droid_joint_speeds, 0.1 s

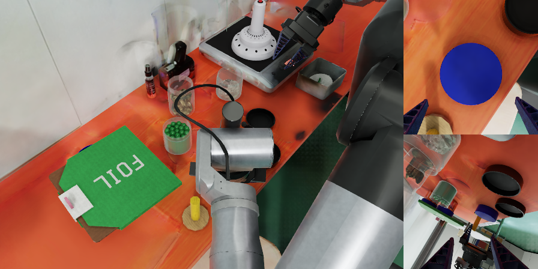R joints -6 -57 2 -89 -113 75 -32, 322 -241 162, 20 77 -60, -87 -14 -47, 43. L joints -7 55 -30 -135 45 73 95, 251 145 86, 21 -37 -91, -87 -50 0, 103. Camera 42 528 772, 38 -51 -77, -80 -59 0

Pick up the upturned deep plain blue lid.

[-0.21, 0.39, 0.05, -0.11, 0.00, -0.24, -0.20, 0.58, 0.05, -0.07, 0.05, -0.01, -0.03, 0.05, 0.04, 0.00]
